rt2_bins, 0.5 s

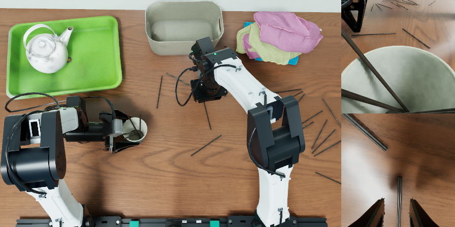R 400 -102 30, 2 1 -100, 19 -98 -1, 21. L 274 118 64, 6 -97 -23, -100 -6 0, 67. Camera 44 39 904, 33 -3 -94, -1 -100 3

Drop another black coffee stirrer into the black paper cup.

0 127 127 118 126 131 128 193 128 128 128 128 128 128 72
